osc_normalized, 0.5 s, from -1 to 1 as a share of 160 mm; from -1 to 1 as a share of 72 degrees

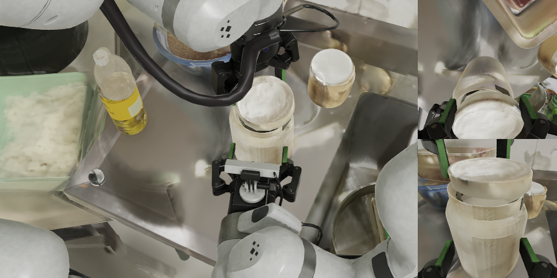R 395 172 86, 94 27 -21, 27 -96 1, 91. L 460 201 166, 0 0 -100, 76 -65 0, 89. Camera -13 -6 891, 42 29 -86, 41 -91 -11

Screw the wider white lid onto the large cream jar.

[0.007, 0.000, 0.002, 0.000, 0.000, 0.000, -1.00, 0.002, -0.005, -0.114, 0.002, 0.000, -0.028, -0.54]
